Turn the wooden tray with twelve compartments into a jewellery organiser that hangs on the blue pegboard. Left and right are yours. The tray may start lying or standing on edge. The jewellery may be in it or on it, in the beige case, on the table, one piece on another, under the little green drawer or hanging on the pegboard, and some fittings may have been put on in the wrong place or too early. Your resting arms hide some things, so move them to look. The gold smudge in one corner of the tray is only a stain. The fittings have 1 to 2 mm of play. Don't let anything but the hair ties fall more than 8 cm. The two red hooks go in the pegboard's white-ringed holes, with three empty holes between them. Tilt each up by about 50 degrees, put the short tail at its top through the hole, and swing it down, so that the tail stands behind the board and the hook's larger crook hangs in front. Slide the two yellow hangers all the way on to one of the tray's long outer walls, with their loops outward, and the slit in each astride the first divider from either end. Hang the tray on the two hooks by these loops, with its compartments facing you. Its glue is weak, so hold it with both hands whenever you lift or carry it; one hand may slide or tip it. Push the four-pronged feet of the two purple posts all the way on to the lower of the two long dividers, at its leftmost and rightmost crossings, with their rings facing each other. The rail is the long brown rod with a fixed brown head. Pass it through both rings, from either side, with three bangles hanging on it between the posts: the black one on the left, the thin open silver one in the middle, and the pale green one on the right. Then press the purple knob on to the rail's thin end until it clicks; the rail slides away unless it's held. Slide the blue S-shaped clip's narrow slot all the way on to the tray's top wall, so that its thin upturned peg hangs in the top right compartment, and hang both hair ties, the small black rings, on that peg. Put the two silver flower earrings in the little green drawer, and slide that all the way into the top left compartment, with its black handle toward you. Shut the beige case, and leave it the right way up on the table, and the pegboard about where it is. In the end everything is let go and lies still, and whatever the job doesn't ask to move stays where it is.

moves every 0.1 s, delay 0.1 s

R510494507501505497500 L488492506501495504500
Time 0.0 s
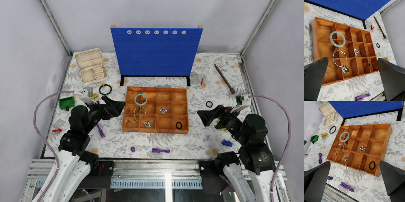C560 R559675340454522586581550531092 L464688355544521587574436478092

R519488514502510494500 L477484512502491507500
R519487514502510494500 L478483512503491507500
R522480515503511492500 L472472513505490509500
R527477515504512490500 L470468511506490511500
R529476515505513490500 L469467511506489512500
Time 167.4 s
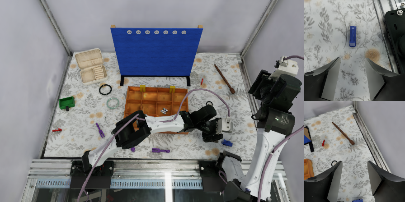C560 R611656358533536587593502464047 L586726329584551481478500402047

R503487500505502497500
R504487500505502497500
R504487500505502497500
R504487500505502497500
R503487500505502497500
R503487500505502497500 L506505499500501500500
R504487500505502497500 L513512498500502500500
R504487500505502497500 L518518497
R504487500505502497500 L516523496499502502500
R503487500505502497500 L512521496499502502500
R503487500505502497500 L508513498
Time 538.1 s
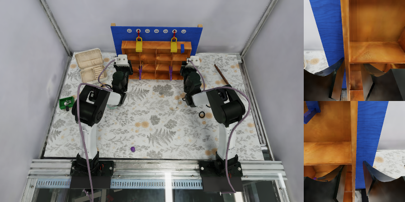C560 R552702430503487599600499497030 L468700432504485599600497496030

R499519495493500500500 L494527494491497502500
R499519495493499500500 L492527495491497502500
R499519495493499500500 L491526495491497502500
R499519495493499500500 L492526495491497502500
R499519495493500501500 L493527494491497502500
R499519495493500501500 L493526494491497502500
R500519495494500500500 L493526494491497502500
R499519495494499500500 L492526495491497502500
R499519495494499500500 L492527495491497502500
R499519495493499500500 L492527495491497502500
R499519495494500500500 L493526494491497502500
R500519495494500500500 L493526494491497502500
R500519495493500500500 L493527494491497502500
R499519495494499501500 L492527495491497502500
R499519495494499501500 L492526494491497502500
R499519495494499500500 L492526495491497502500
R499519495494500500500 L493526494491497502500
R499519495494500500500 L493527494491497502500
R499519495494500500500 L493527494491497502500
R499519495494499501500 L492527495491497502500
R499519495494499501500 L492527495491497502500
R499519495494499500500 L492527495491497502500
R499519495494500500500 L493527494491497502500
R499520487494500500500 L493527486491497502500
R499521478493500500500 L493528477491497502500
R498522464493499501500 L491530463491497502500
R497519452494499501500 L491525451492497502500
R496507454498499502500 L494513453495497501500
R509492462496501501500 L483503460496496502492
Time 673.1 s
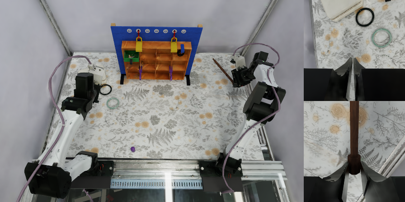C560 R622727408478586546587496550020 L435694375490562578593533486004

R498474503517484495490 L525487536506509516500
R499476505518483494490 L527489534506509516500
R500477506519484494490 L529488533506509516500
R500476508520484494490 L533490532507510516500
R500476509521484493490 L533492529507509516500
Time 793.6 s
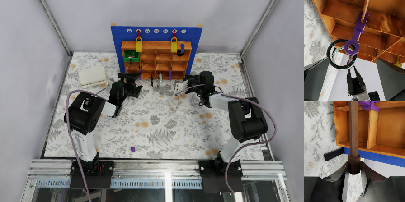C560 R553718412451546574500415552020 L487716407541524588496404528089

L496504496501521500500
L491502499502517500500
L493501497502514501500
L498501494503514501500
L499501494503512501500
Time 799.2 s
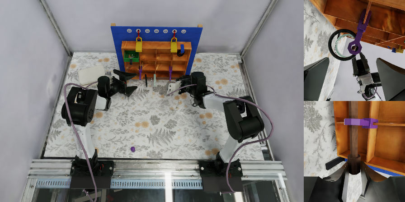C560 R545718411453546575499414552020 L481717407565521573501403526089

R496499502
R496499502
R496499502
R496499502
R496499502
R497499501
R499499501
hold
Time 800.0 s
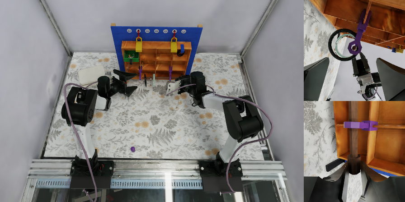C560 R544718411452546575499415552020 L481717407565521573501403526089

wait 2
R497499501
R494499501
R492499501
R492499501
R493499501
R496499501
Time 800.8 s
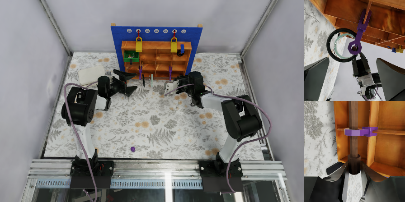C560 R541718411451546574499415552020 L481717407565521573501403526089

R498499501
hold
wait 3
R498499501
R494499501
R494499501
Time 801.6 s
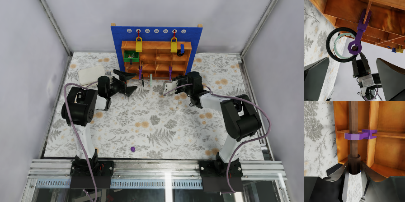C560 R539718412452546575499414552020 L481717407565521573501403526089

R493499501
R493499501
R495499501
R494500501
R493500501
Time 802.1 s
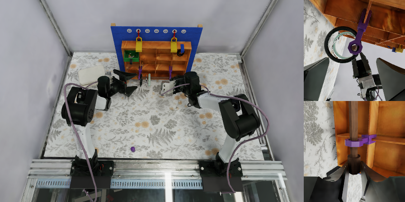C560 R537718412452546575499414551020 L481717407565521573501403526089

R493499501
R491499501
R490499501
R493500501
R495499501
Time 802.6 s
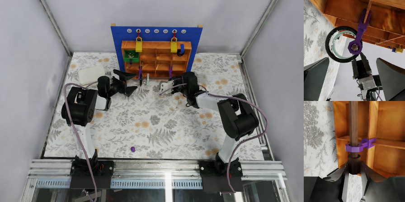C560 R535718412453546575500414552021 L481717407565521573501403526089

R497499501
R498499501
hold
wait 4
R499499501500499500520
R499499501500499500520
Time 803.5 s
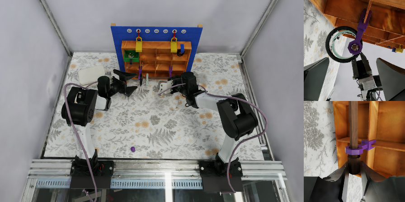C560 R534718412453545575500414552022 L481717407565521573501403526089

R499499500500499500517
R500504497
R501506496
R501506496
R501506496
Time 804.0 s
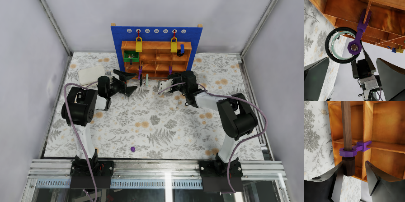C560 R534716413452544576501414550039 L481717407565521573501403526089

R505502489
R510498482
R518491471496499501511
R525482462495500503511
R523483466491502510508
R520492475487504515500
R516511482481505517500
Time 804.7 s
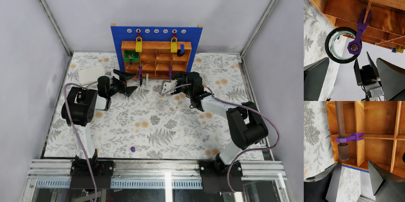C560 R538706406450539577509414549050 L481717407565521573501403526089

R513527483477505518500
R510527483476505519500
R507523484477506521500
R506522485476506521500
R506521486477506521500
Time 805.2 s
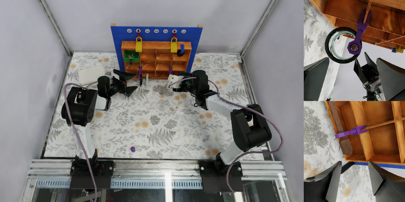C560 R541710404447541574533430563050 L481717407565521573502403526089

R505521487477506521500
R504519488477506521500
R503520489476506521500
R502519490476506521500
R502517490477506521500
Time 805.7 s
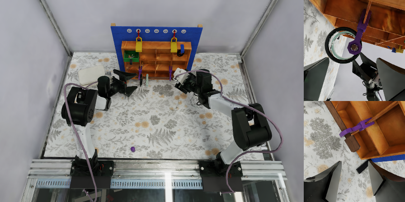C560 R542713403443542570555456571050 L481717407565521573502403526089

R502516490477506521500
R502516489477505521500
R502514490477505522500
R502513490477505521500
R501511490477505521500
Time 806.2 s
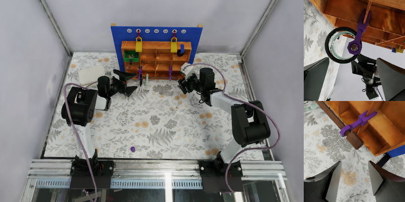C560 R542716403439542567569487571050 L481717407565521573502403526089

R500509491477505521500
R500509490477505521500
R501510490476505521500
R502510490476505521500
R502508490476505521500
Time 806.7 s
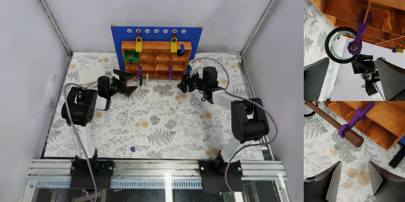C560 R542717403434541563574520564050 L481717407565521573502403526089

R502506490477505521500
R501504491482503515500
R501503491488501510500
R500502493493499505500
R501504492495498503500
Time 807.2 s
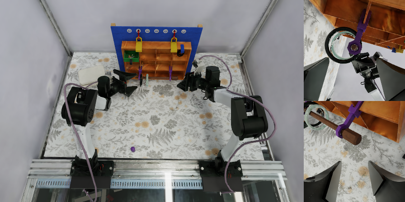C560 R542718402431540560573543554050 L481717407565521573502403526089

R503504493496498502500
R503504493497498501500
R503505494497499501500
R504505494497499500500
R504505494497499500500
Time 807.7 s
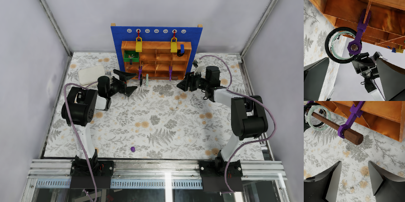C560 R542717402431540560572544553050 L481717407565521573502403526089

R504505494
R504505494
R504505494
R504505494
R503505494
R503505494
R501505494
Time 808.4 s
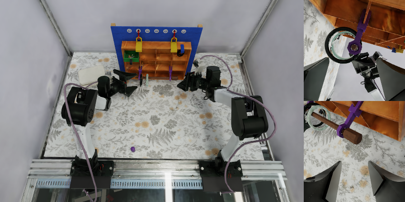C560 R543718402431540560572545553050 L481717407565521573502403526089

R501504495
R501504495
R501504495
R501504495
R501504496
R501504496
R500504496
R501504496
R501504496
R501503496493501505500
R502503496488503510500
R503503496483504515500
R502503497480505518500
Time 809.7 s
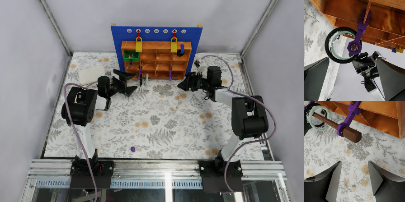C560 R544718401429540558570553548050 L481717407565521573502403526089

R501501497479505519500
R499498498479505520500
R499495498479505520500
R500495499479505520500
R501494500479505520500
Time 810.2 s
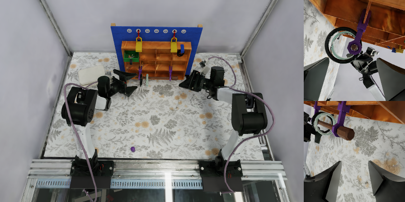C560 R545719401426538555559577526050 L481717407565521573502403526089

R501494500480505520500
R501493501480505520500
R501492501480505519500
R502491503480505519500
R502491504480505519500
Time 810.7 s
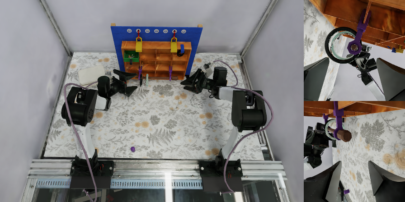C560 R546718401422535552541591500050 L481717407565521573502403526089

R503492504480504519500
R503493503479504519500
R502493504479504519500
R502492504479503519500
R500493506479503519500
